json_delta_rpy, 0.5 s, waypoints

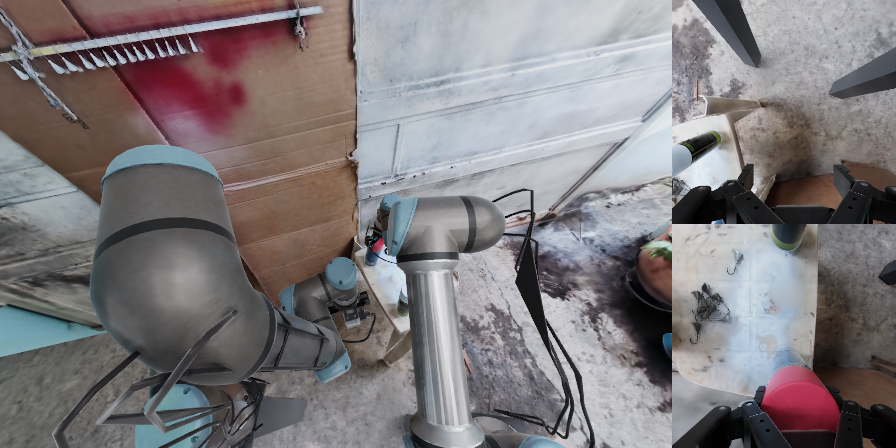R 677 -59 183, 0 12 -99, -54 84 10, 68. L 313 42 354, 0 0 -100, -34 94 0, 88. Camera 72 -10 1213, 56 12 -82, 11 -99 -7

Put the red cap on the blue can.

{"right": {"position": {"x": -0.2, "y": -1.2, "z": -1.7}, "rotation": {"roll": 0.0, "pitch": 0.1, "yaw": 0.0}, "grip": 1.00}, "left": {"position": {"x": 0.0, "y": 0.1, "z": -0.1}}}
